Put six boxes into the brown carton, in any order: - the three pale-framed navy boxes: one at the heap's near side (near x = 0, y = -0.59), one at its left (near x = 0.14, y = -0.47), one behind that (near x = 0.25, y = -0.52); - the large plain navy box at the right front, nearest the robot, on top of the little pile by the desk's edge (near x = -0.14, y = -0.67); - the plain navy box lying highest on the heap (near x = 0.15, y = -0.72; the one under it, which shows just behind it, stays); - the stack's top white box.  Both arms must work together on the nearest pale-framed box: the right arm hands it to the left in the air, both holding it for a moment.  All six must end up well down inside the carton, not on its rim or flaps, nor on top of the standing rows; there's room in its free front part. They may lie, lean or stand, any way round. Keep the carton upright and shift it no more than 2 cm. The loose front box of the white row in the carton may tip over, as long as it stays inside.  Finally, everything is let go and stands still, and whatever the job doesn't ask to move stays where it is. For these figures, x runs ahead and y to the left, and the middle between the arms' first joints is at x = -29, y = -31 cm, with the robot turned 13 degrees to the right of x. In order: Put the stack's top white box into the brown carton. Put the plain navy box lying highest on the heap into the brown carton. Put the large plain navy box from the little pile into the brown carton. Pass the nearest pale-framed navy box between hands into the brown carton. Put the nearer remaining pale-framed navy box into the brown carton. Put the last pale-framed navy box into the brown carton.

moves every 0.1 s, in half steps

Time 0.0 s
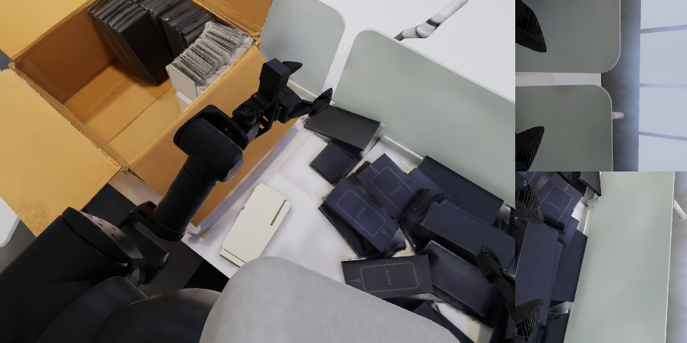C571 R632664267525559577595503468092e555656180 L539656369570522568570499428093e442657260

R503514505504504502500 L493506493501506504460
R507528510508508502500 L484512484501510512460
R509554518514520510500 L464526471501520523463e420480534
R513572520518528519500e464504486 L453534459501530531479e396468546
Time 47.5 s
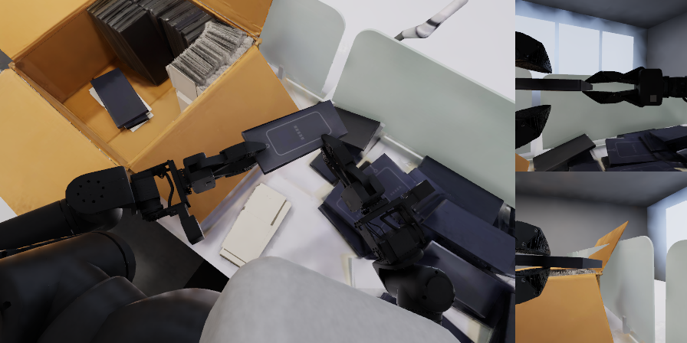C571 R537653324451503587499600496015e566653184 L505651316592505539495600498033e380615245

L502490499502500499468
L501494497502500499486
L501498497500500500495
L502498499500500500495
L502498499500500500495
L501498497500500500504
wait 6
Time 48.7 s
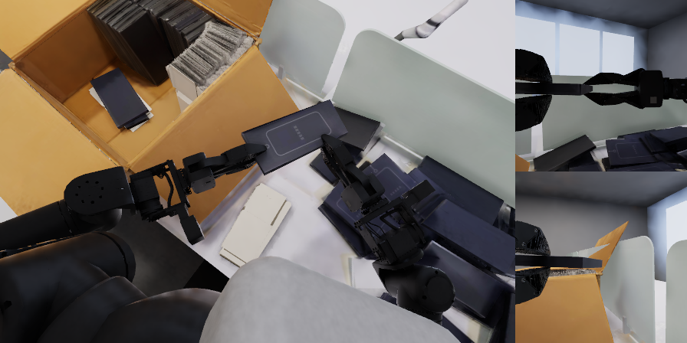C571 R537653324451503587499600496015e566653184 L505651316592505540495600498015e380615245

R500500500500502500526
R500500500500502500526
R500502500500500500521
R500502500500500500509
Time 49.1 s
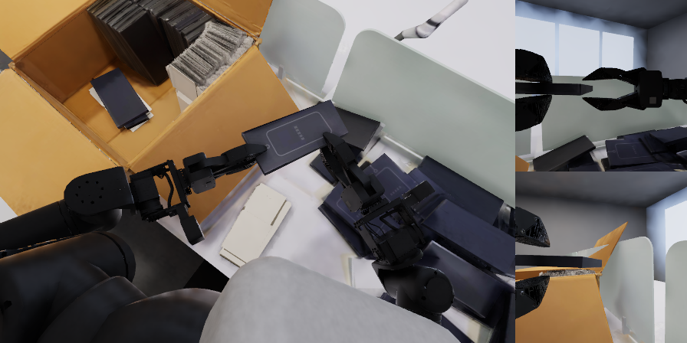C571 R537653324452503587499600496038e566653184 L505651315592505539495600498015e380614245

hold
hold
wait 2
R507500488 L491500518
R513500479 L482500534
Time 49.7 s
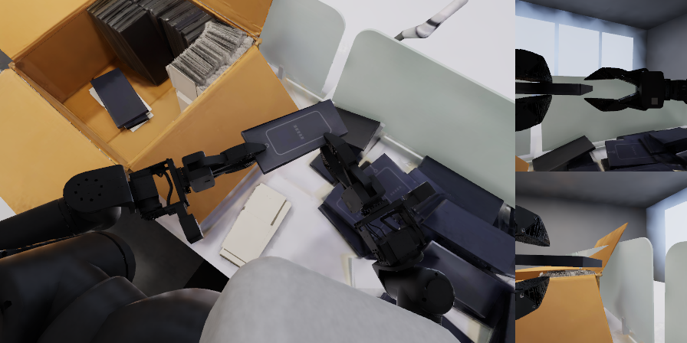C571 R538653323452502588499600497040e567653182 L504650317592505539496600497015e380614244

R529508454496498498500 L446490560498484501500
R543514435489498495500 L419480576494468499500
R561530426480500492500 L397474576492460498500
R564536423475500488500 L390468573492458498500
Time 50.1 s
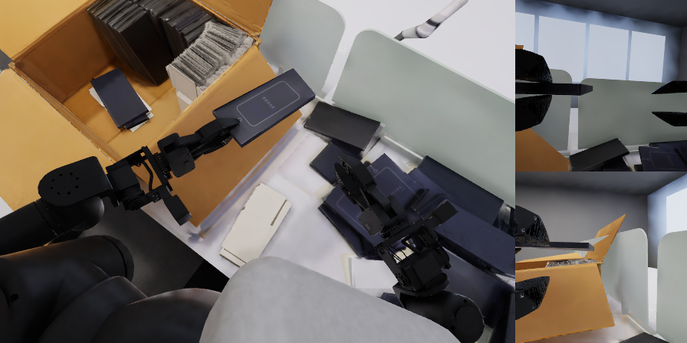C571 R547656310451513586503599487040e572650172 L488647331581507558498600492015e379610236

R568546426474502486500 L385464565491456501500
R569548430475502488500 L383464559491454501500
R566556434476502489500 L380464551489456502500
R570558439478504488500 L377466546488456503500
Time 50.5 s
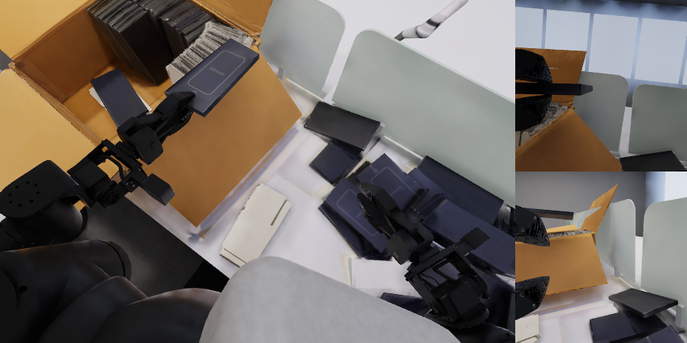C571 R561666296454532583511595470040e580644161 L463640343559514580500599483015e381606222

R570564439480504492500 L374470541486456507500
R569566442481504493500 L374474534484456506500
R572570445484506494500 L373482530482456505500
R570568446487506494500 L372492528479456504500
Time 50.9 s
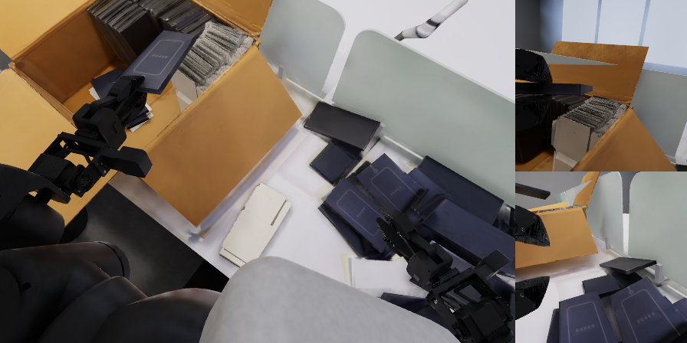C571 R574679285459543580514590459040e584639155 L436638350529528591504595469015e384604213

R572574445487506494500 L379504528479458504500
R571572448489504495500 L385512529479458504500
R570574451489504495500 L395532534476458504500
R570576453489504495500 L404544540477458501500
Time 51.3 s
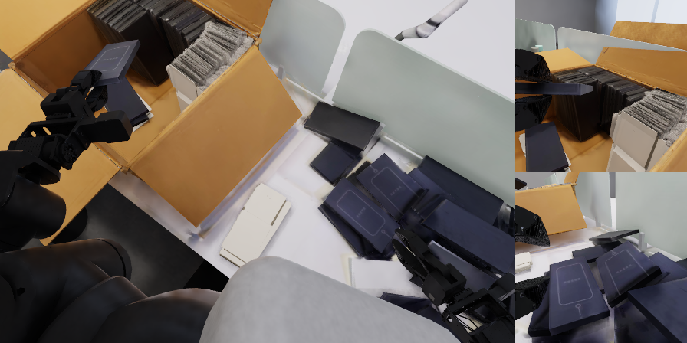C571 R588694275463550578516586452040e587635153 L411644356498546589513588455015e383608221

R557580467488502493500 L421566551478460503500
R547584476486502493500 L429582559479462504500
R521570496491500497500 L453594570482466505500
R504558509496500498500 L465600577486468507500
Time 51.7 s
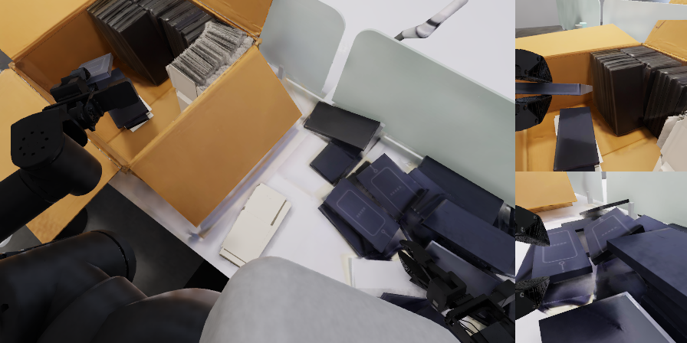C571 R596709271466557575519582446040e589636158 L396661368472557577525582449015e381615248

R494538513 L484602580487472509500
R496524508 L491604583488474511500
R499510503 L497590564493484507500e563552590
R500504500 L499580542496490505500e554550545
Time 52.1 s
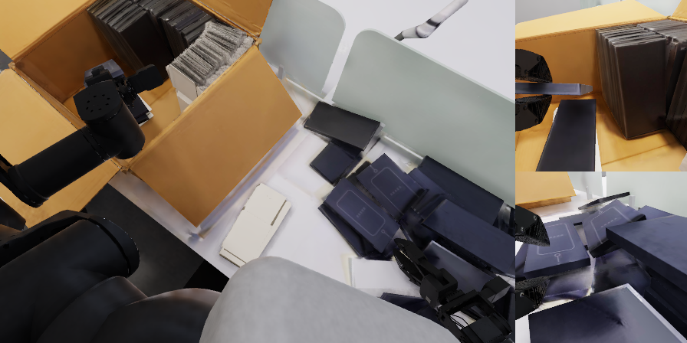C571 R595714273466557574519582446040e588638160 L394680382458559569528581448015e390624271

L500566514497494502500
L502544503
L498520501
L497508499
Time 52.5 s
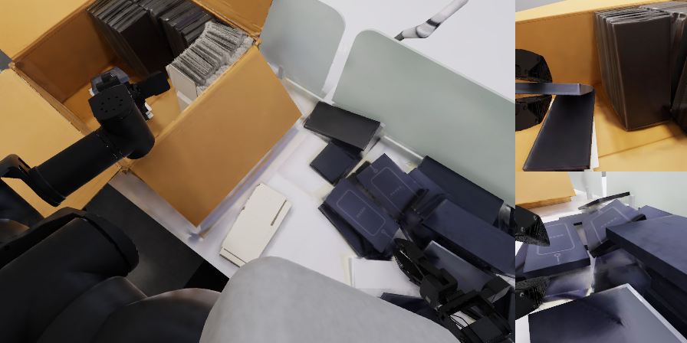C571 R595714273466557574519582446040e588638161 L394687383456560567528580447015e395629273

hold
hold
hold
R497510507 L499516496497498495540
R496520515 L503532491493496493540
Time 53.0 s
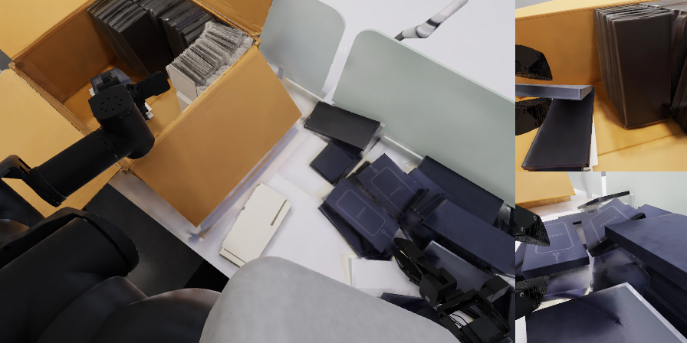C571 R595715274466557575519582446040e588638162 L394689383457561566530579446031e395629273

R490524521 L504548485489494488540
R490524521 L507558481488494486522
R490516521 L503556483487494484510
R490510521 L504550488486496486500
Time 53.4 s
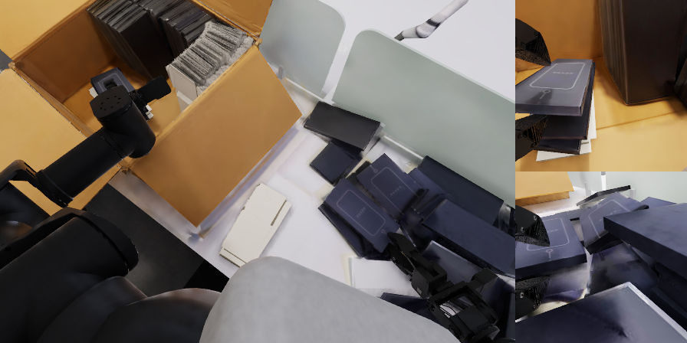C571 R593719278466557574519582446040e587640166 L396701379461571559539570441061e397632272

R492506520 L501542490487496487500
R491506518 L502542489487496487500e509508503
R495504511 L509532482484496487500
L516522473484498487500
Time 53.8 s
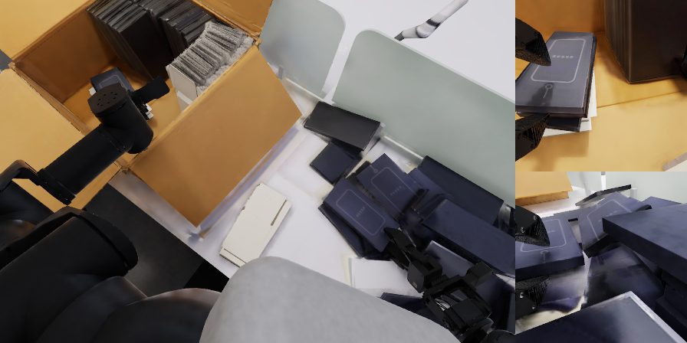C571 R592720281466557574519582446040e587641169 L398709375468581549547559434061e398632273

L514508478487500492500
L509502482491500494500
L506500491
L502500496
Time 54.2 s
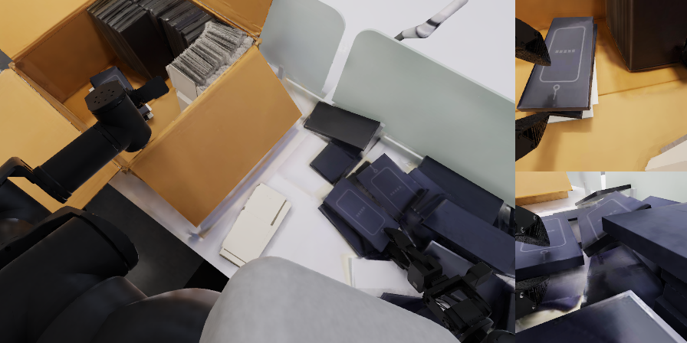C571 R592720281466557574519582446040e587641169 L399710373471584545549554431061e397631274

hold
hold
R501492494502500503466 L503478498
R504486488506500506466 L506460494
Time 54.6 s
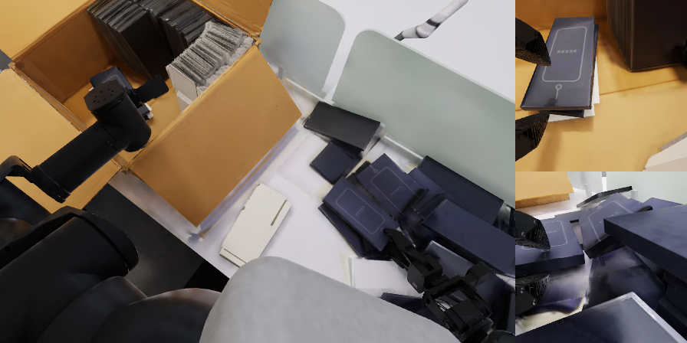C571 R591718281465555576518583448026e587641168 L399707372471585544550553431061e396630273

R508468490518502509475 L511416491504508499500
R505460489527502511486 L517386482507514500500
R500454493529500514489 L525378476516530499500
R501450497529500514491 L533390471522542497500
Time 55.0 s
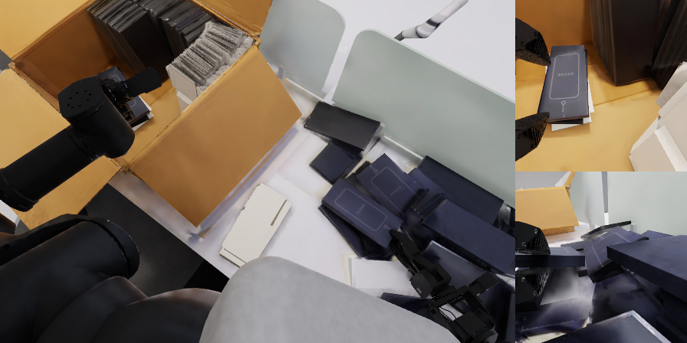C571 R591708280461535585509594466013e587640166 L405686369480581555539558429061e387621265

R503446501517500508493 L525418459519538499500
R502442499507500503494 L520434462516532499500
R502440499503500501495 L516458473511522498500
R502452496500500500495 L505474482507512500500
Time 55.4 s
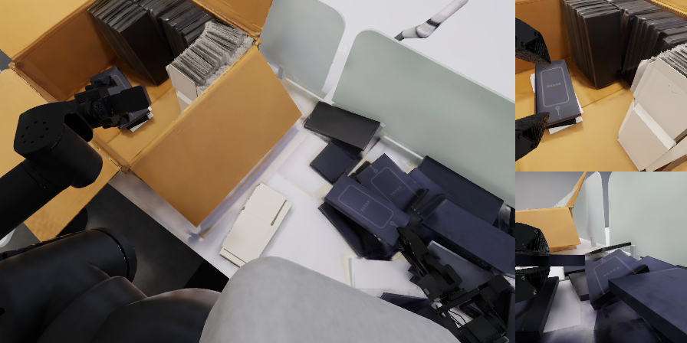C571 R592697280460530587507595471012e588639163 L410675362494575566525565428061e381616247

R501472497 L503486493504506499500
R501490497e493504497 L498496497
Re493506500
hold
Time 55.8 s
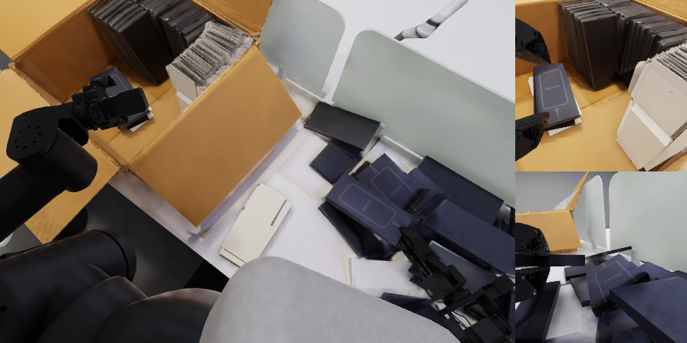C571 R592695280460530587507595471012e587639161 L410673362495574567524566429061e381616244

hold
hold
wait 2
R489488509503496501490 L513490491503506501488
R479476516504492502490 L528480481507512500488
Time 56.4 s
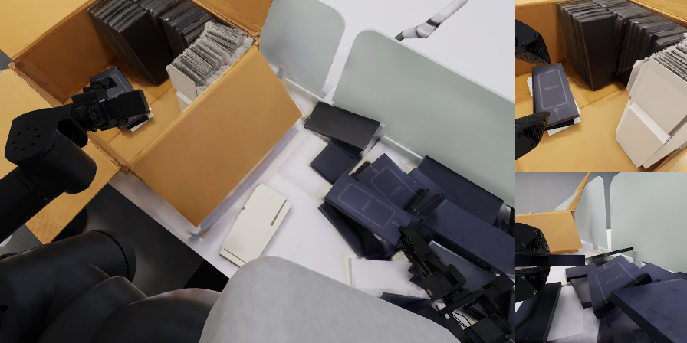C571 R590694281458529586507596471012e588639163 L411672361497573568522567429057e381615241

R458450538506484506490 L559458458515526497491
R440430554508476509490 L579442442520538494500
R430416571512470511490 L584440432523542492500
R429418574513468508490 L583444430522542490500
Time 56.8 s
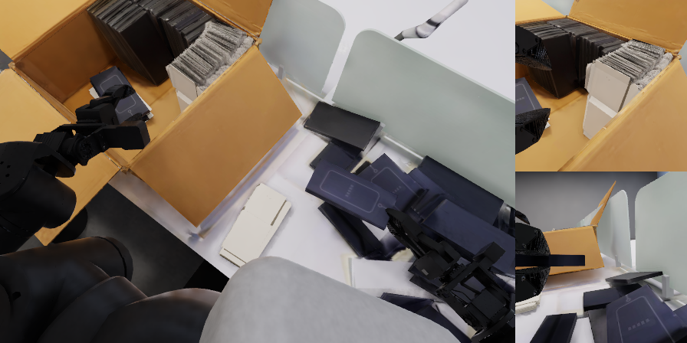C571 R577681291441521578505597478012e591639175 L429661350522561576506577437051e382609223

R426418576514466510490 L582454428519542489500
R423420576515466512490 L580458429521542491500
R421422569518466512490 L577468432519542489500
R419422562518468512490 L574478434519542489500
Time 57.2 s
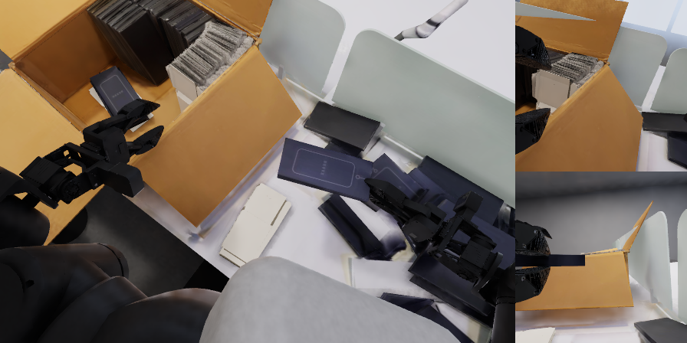C571 R560665304422506563499599490012e593634199 L448651335551545573495587450051e384600211

R431432548513472508490 L571488438519542489500e488466508
R441440537512476507490 L573496439518542488500e481480525
R463460524508486502490 L575506443519544489500
R477476516506490501490e507472529 L576508452521544488500
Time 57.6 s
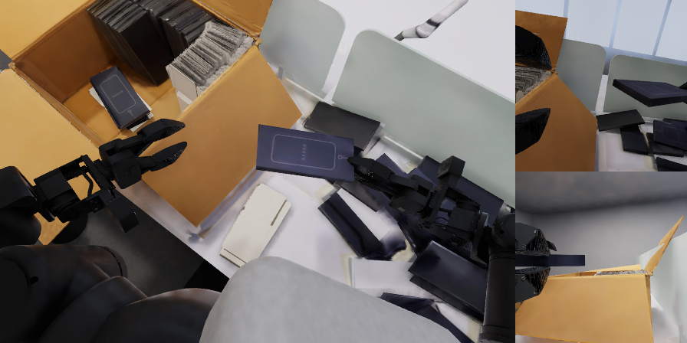C571 R549654311414497551495600498012e591628214 L464649323576529559489594468051e382599216

R492492506e512478511 L578508462521544488500
L581508470523544487500
R503504498 L587508478523544487500
R504500499 L588506484524542489500
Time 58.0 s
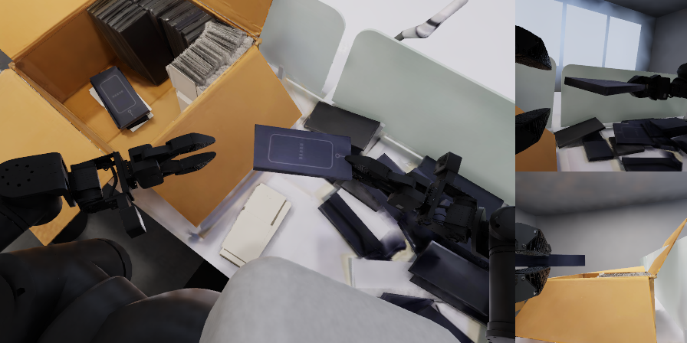C571 R548654311413497549495600498012e593625215 L481651317593513535491599487051e379608232

L596504496522538490500
L602504502518534491500
Re514490493 L597504508510520493500
Re514488493 L585504513503506498500
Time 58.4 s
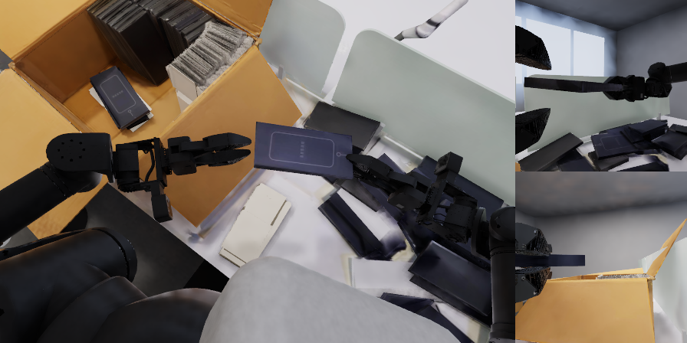C571 R549654312413496550495600498012e593625215 L499652318598506519494600499051e381617251

R501506497 L562504507
L543496500
L522498500
L511496498
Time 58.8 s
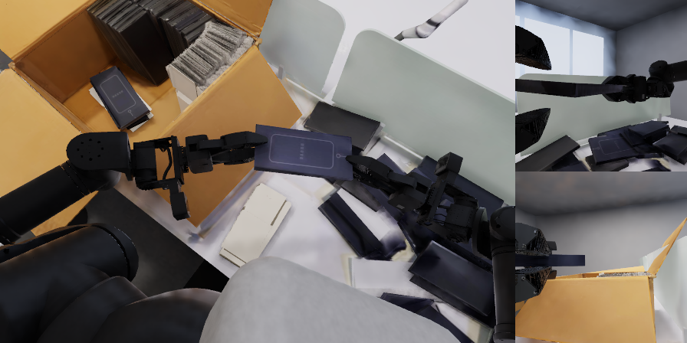C571 R549654311413497550495600498012e594624215 L506652319598505519495600499051e384621255

L503498498
hold
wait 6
L500500500500500500460
L500500500500500500460
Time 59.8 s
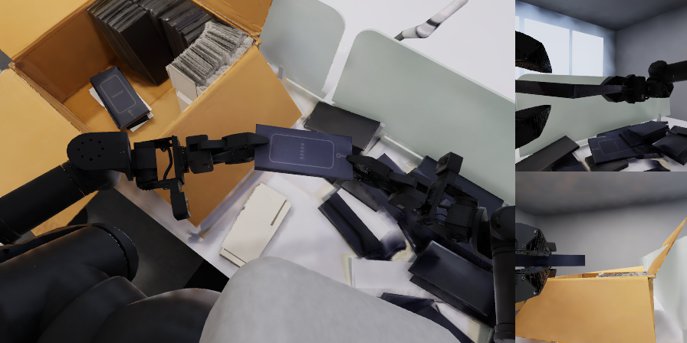C571 R549654312413497550496600498012e594624215 L507652318598505518495600499033e384621255

L500500500500500500466
L500500500500500500484
L500500500500500500494
hold
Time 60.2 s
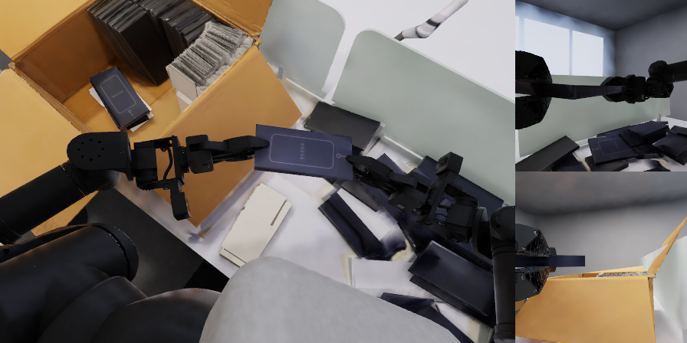C571 R549654312413497550496600498010e594624215 L507652319598505518495600499012e384621255

hold
hold
R499500498500500500504 L500500500500500500505
hold
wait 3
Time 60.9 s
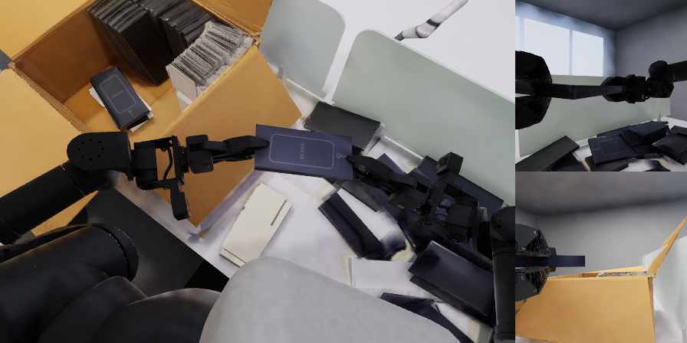C571 R549654312413497550496600498010e594624215 L507652319598505518495600499012e384621255

R500500500500500500540
R500500500500500500540
R500500500500500500540
R500500500500500500529
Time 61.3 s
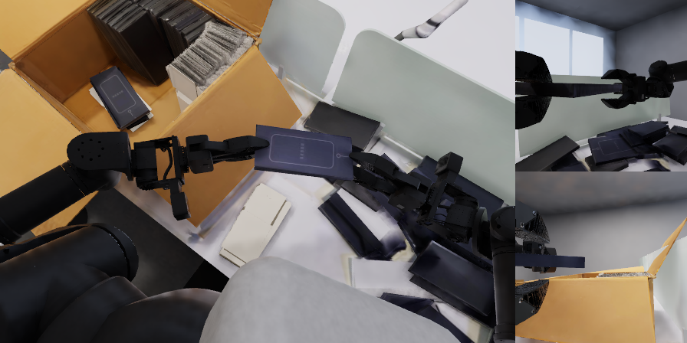C571 R549654311413497550496600498052e594624215 L507652319598505518495600499012e384621255

R500500500500500500517
R500502500500500500509
hold
hold
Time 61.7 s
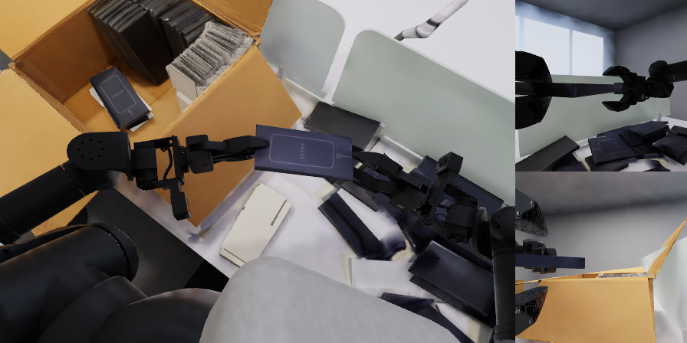C571 R549654311413497550495600498065e594624214 L507652319598505518495600499012e384621255

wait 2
R513500494 L485500510
R526500485 L469500518
R559506470497510499500 L433494537493482504500
R585514458494520499500 L407484545486464507500
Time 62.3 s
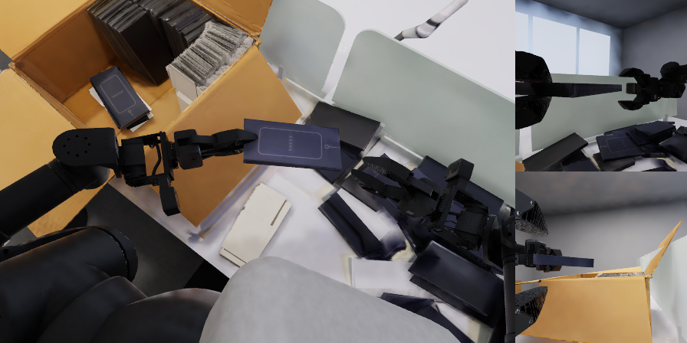C571 R556654307415497553495600497065e597624209 L498650323596507526494600495012e382617250

R596526453490532499500 L395474544484456508500
R593532455484540498500 L394470542484454508500
R579540459482542498500 L388470541484452506500
R565542464479540494500 L384470539483450504500
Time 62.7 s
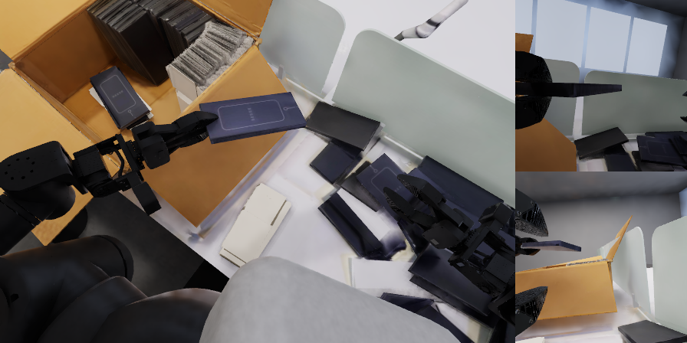C571 R575661301434507575496599487065e600629184 L476645332582517554493598480011e381610229

R545542470479536494500e498500381 L378472541485450503500
R535540474480536492500 L375470540487452502500
R524542479480536492500 L371474538487452502500
R517538482479536494500 L370474536488454503500
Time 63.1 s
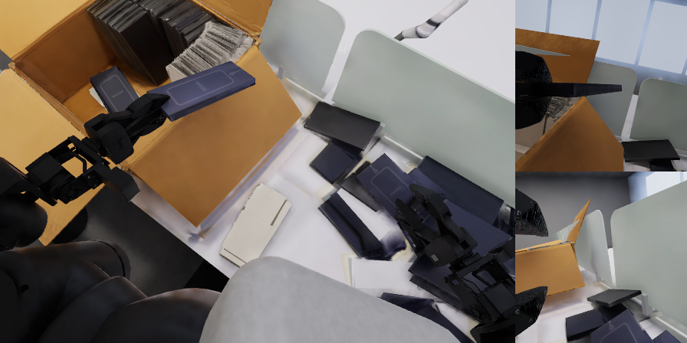C571 R584669298460522589496597474065e598628163 L450640341559525577502595468012e385605212

R513540484479536494500 L371480533491454504500
R510538486481536493500 L368482533492454503500
R508540490481536493500 L369490530492452503500e507474478
R503538493482536495500 L369496530492452506500e497474492
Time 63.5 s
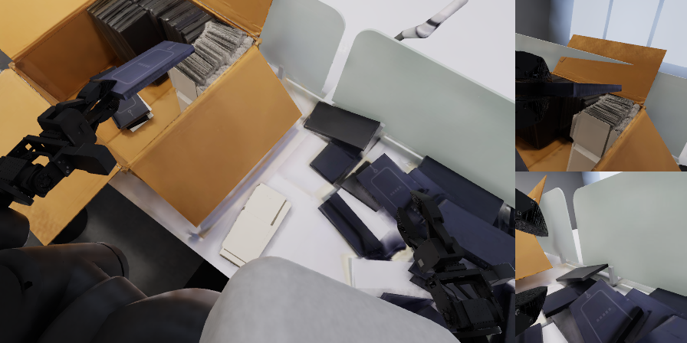C571 R590678296488537592493592462065e593630153 L422638348528532591512592464011e388602206

R501538497485538496500 L378510526489454509500
R499540498485538496500 L385514529489454509500
R496546501484538494500 L399526532489454509500
R497548502486538493500e418570533 L409538537489454509500
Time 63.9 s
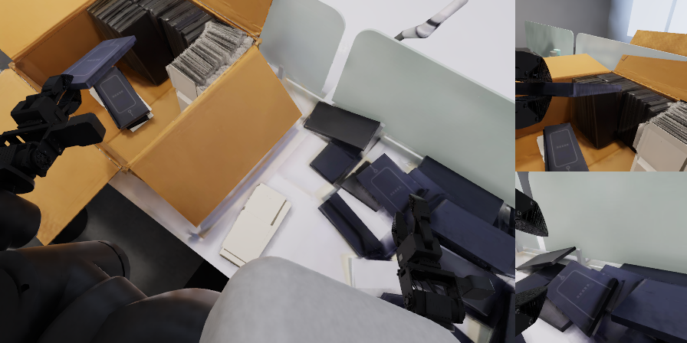C571 R593687296518548586486588454065e581641155 L396643354491541591519590461011e385605214

R494554506485536496500e413570546 L433558544486458512500e460540620
R500562507484538494500 L445574551484458513500e463540657
R503566512483538492500 L470594563480464513500
R499570517483534492500 L488604575478470514500
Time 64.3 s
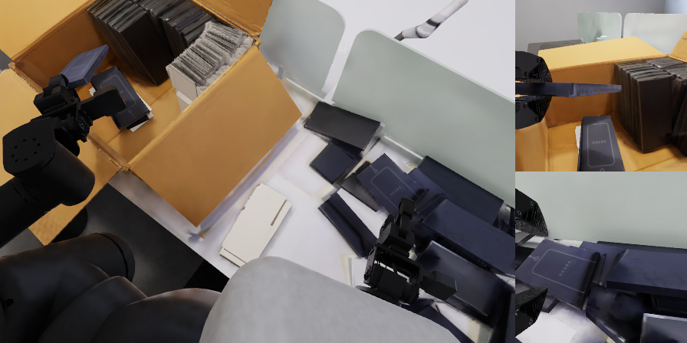C571 R595700296544555571477583449065e564653167 L384660364461550577523587456011e381614244

R501570519488524493500 L510604583481478515500
R505568518492514496500 L519602583481482515500
R509548511494508499500 L518592563486488512500
R508526509 L513578544493494507500
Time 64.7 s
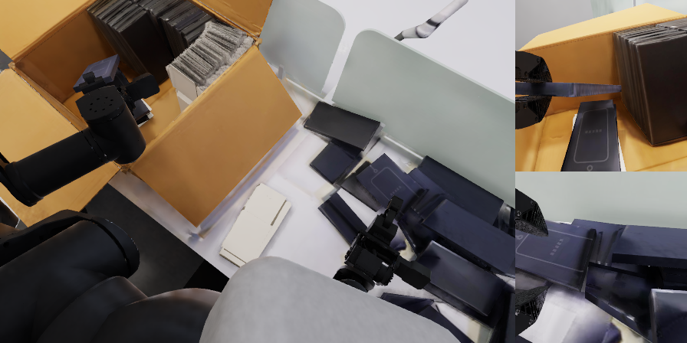C571 R595712299552558563474581447065e557656178 L387679378448553567521584449011e389622272

R506510506 L507562517495496503500
R504504502 L501540504
L498518501e511520491
Re513498501 L496508498e505512489
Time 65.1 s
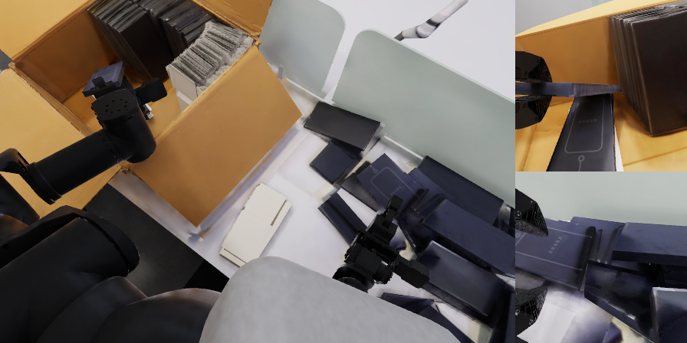C571 R596713300552558563473581447065e556656179 L387686379447554565521583448011e393626274

Re513498501 L498504497
hold
hold
hold
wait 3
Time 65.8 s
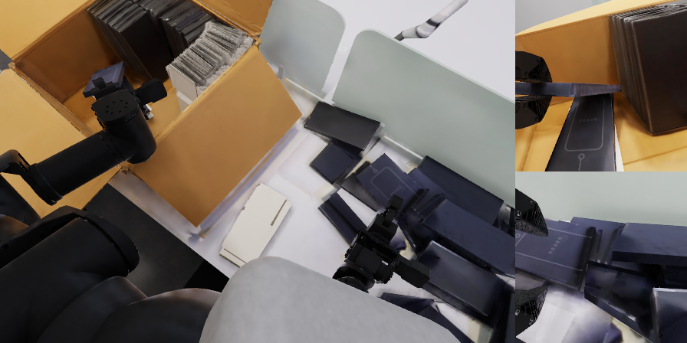C571 R596713300552558563474581447065e558656180 L387686379447554565521583448011e394627274

R505508504 L499516496497498492540
R510518508 L500530493493496486540
R513524513 L498548487489490476540
R515522519 L499558484488488472525
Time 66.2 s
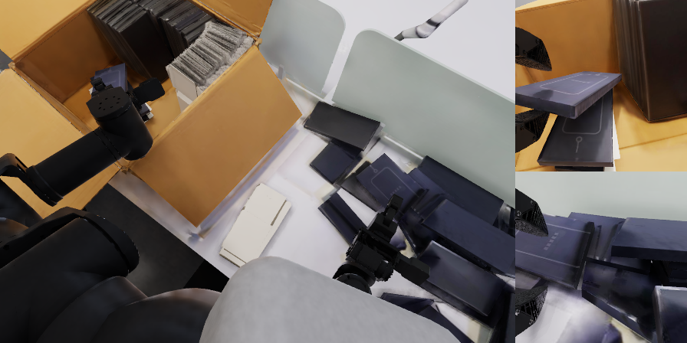C571 R598716302552558563474581447065e558656182 L388694377452564559533576444052e394628273

R516514521 L500556486491488475513
R517506518e517494522 L500550486492490481505
R514504517e521494520 L510540479491492482500
R511502517 L519532471486494483500
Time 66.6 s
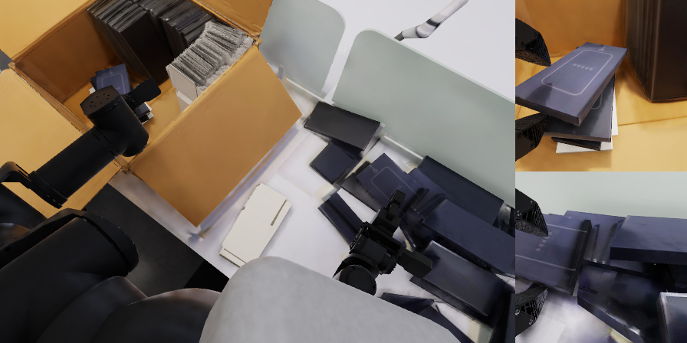C571 R601718305552558563473581448065e560655186 L389704372458576550548566441061e396631271

R506502508 L519514475488498486500
L519502482491500489500
L509498492495500496500
L504496502
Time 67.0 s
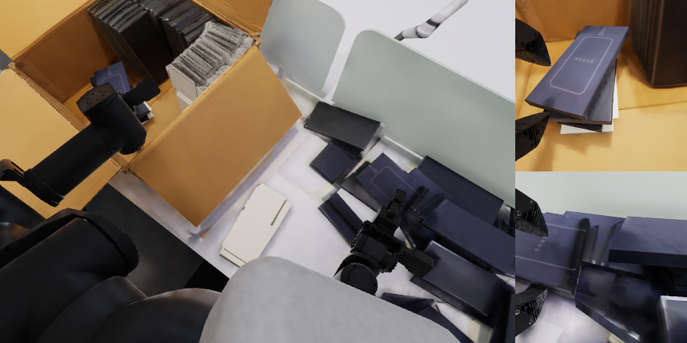C571 R601718306552558563474581447065e561655187 L391706369462581546552559438061e395630271

hold
Le504506495
Le504508495
L503504498
